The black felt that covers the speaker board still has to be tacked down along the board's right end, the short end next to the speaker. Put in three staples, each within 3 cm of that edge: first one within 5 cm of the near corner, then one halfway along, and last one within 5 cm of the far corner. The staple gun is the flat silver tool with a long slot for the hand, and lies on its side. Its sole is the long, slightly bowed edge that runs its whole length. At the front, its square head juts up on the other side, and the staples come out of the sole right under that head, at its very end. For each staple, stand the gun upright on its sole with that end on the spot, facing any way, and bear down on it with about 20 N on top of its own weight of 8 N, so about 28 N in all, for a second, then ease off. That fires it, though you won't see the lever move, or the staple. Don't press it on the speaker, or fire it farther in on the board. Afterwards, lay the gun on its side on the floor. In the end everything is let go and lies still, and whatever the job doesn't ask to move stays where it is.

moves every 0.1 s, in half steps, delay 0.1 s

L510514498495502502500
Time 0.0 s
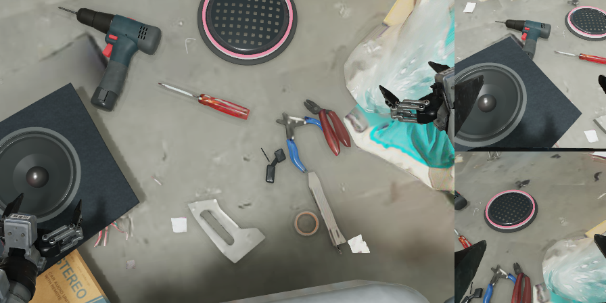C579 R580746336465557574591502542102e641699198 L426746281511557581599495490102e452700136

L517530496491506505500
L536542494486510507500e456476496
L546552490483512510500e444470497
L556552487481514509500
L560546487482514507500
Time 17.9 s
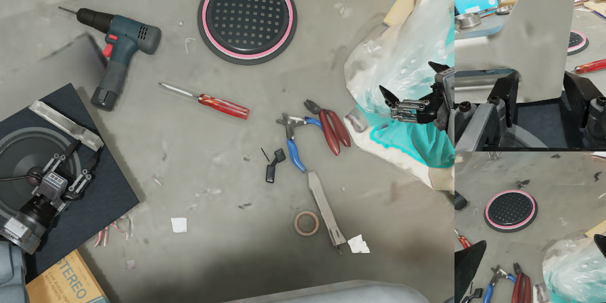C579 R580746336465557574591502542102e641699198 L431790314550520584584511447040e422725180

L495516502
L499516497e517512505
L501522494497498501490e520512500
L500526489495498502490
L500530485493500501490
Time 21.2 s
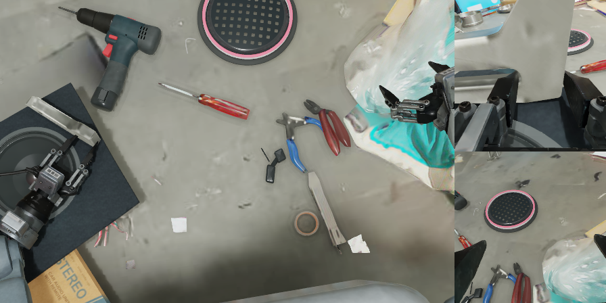C579 R580746336465557574591502542102e641699198 L428790316550521584584510447040e426728184

L462458573506498501490
L457468573
L457484568
L459494569
L459498569
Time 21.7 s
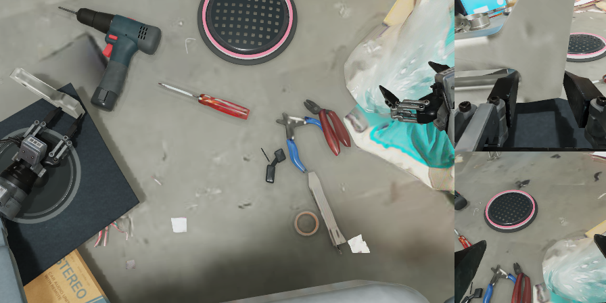C579 R580746336465557574591502542102e641699198 L420786331550520584585511448040e423730196

L463508560
L468518547
L480514531
L492516509
L497518497499500502490
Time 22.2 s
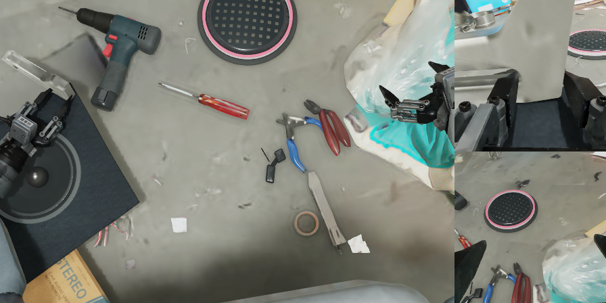C579 R580746336465557574591502542102e641699198 L414790341550519585585512448040e422731212

L499520493
L501526487e510506502
L501532483494500499490e513508501
L502536481492500499490
L503540479491500500490
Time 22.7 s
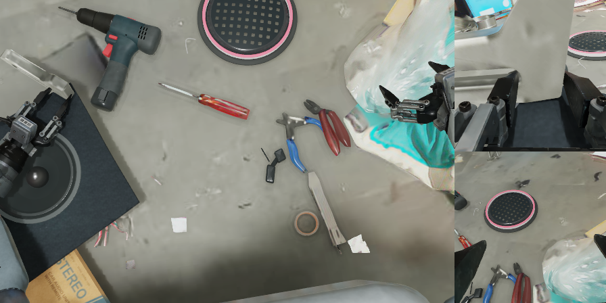C579 R580746336465557574591502542102e641699198 L414790341550518585584513448040e423731214

L502544477489500500490
L502548475488500501490
L503552473487498501490
L502552470487498501490
L505552469487500499490
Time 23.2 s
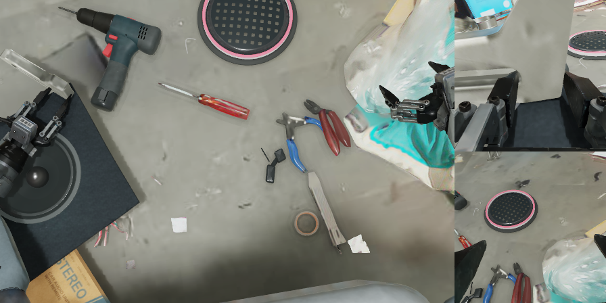C579 R580746336465557574591502542102e641699198 L413791341549517585584515448040e423731214

L505552469486500498490
L505552469486500498490
L505552469486500498490
L505552469486500498490
L505552469486500498490
L505552469486500498490
L505552469487500499490
L505552469487500499490
L505552469485500500490
L505552469485500500490
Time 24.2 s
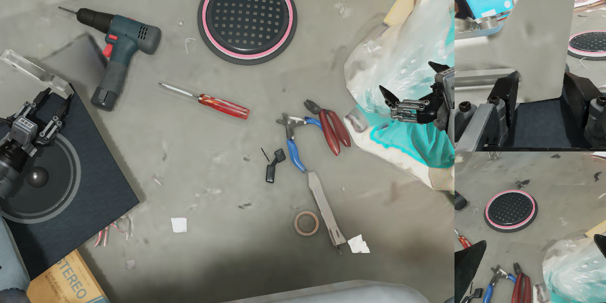C579 R580746336465557574591502542102e641699198 L413791341549517586585515449040e423731214

L505552469486502498490
L505552469487502499490
L505552469487500501490
L505552469487500501490
L505552469485500500490
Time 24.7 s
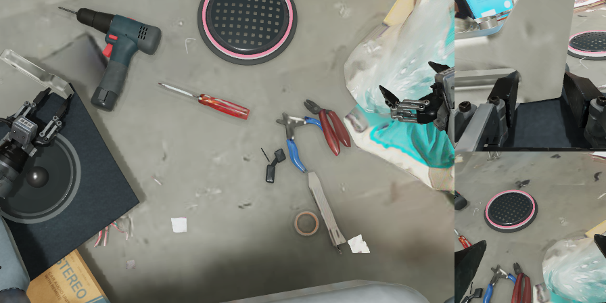C579 R580746336465557574591502542102e641699198 L413791341549517586585515449040e423731214

L505552469486502498490
L505552469486502498490
L505552469487500501490
L505552469487500501490
L505552469487500501490
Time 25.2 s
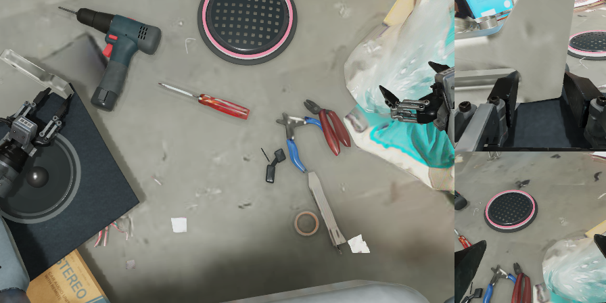C579 R580746336465557574591502542102e641699198 L413791342549517586585514449040e423731214

L505552469486502498490
L505552469486502498490
L505552469487500501490
L505552469487500501490
L505552469487500501490
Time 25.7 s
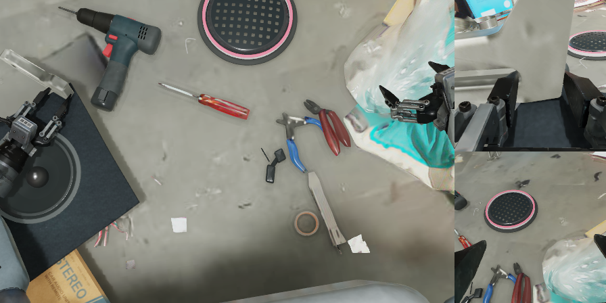C579 R580746336465557574591502542102e641699198 L413791342549517585585514449040e423731214

L505552469486500498490
L505552469486502498490
L505544474487502499490
L503538479489500500490
L503520488492500499490
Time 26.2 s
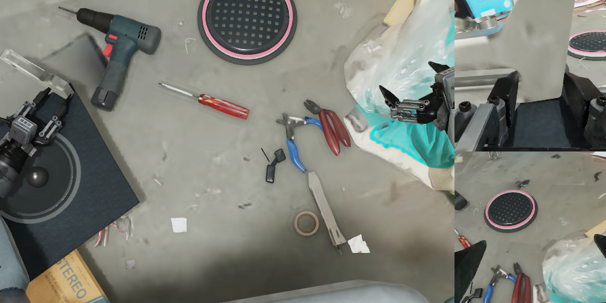C579 R580746336465557574591502542102e641699198 L413790342549517585585514449040e423731214

L501502498494500499490
L510482507492498499490
L518462514490496498490
L541448520483492499490
L553434528478486501490
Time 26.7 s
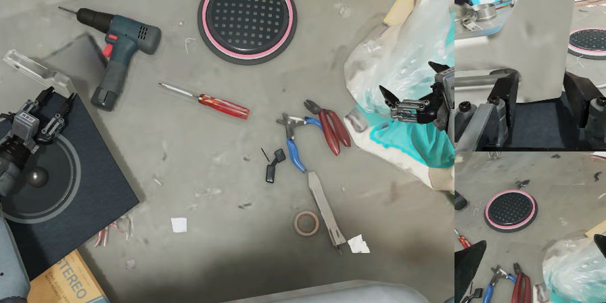C579 R580746336465557574591502542102e641699198 L416790342546526585587506451040e424732208

L567424527479486502490
L575428522480488500490
L559446515487492499490e525510483
L559452511487492501490e527512488
L559456504478486499490
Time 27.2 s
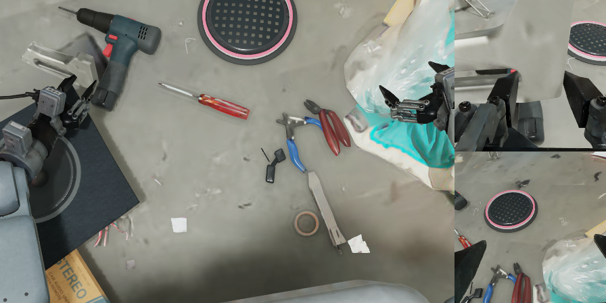C579 R580746336465557574591502542102e641699198 L429781345536545582592495462040e429734198

L554452506487492501490
L564454504489492500490
L563468497478486499490
L560466498486492498490
L560462498487492501490
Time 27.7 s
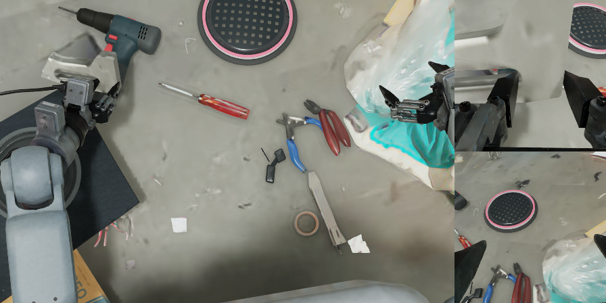C579 R580746336465557574591502542102e641699198 L443778342527562574596487476040e433735198

L556474487477486503490e278366547
L556494472473490506490e317374559
L574514452463488504490e363390578
L574518445461486505490e412420590
L559502465474490504490e457456573
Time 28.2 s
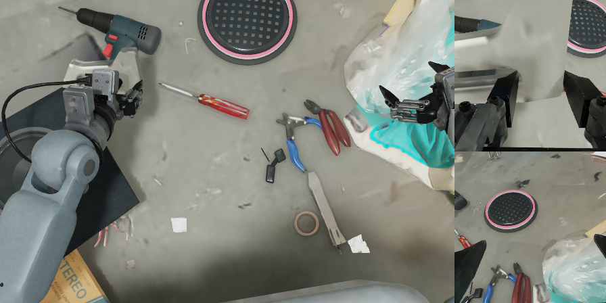C579 R580746336465557574591502542102e641699198 L455776339520574564598482490040e406719207

L558492477481492503490
L553498479478486501490
L550498485483492499490e510502557
L552500486485492500490e515506555
L546510481478486501490
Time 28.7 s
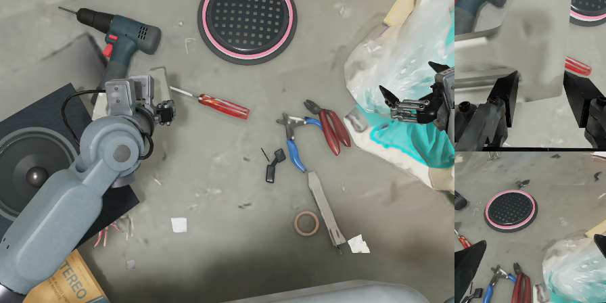C579 R580746336465557574591502542102e641699198 L468779330514587548598482505040e405716222

L545508483481492498490
L540514485483490499490e520504550
L533526480477484503490e522498560
L536522483482490501490
L535524485480490500490
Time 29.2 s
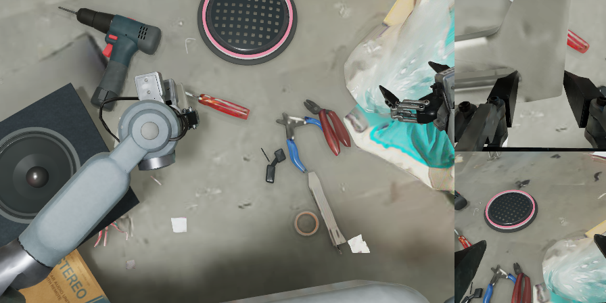C579 R580746336465557574591502542102e641699198 L480785323510595530597484520040e412719234

L531536479476486500490e527498553
L531530485481490498490e511486551
L521534487481490503490
L522544485475486502490
L527538483478490499490e521492542
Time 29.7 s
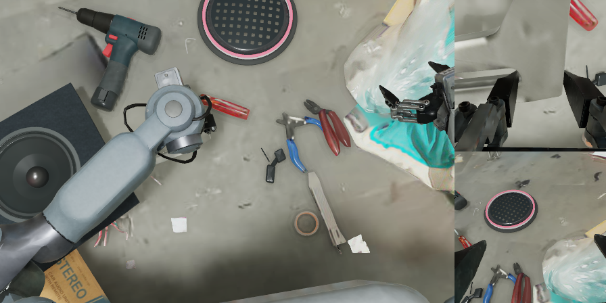C579 R580746336465557574591502542102e641699198 L488794316508599511593489534040e418720244

L516544488480488500490e514484543
L510552493478486501490
L511546490480488500490
L510550491486492502490
L508560491486492502490e520488535
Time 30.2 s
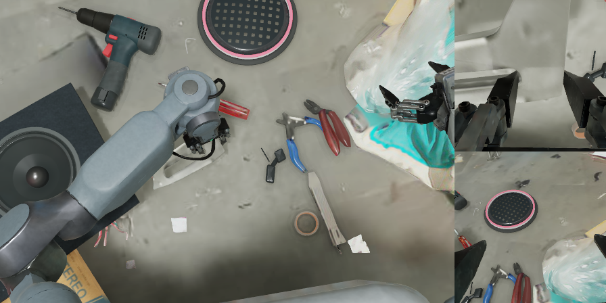C579 R580746336465557574591502542102e641699198 L493806312509599493589495545040e426720252

L513564486485492500490e516484538
L500564496492496503490
L497560501
L502552495
L503544493e511496514
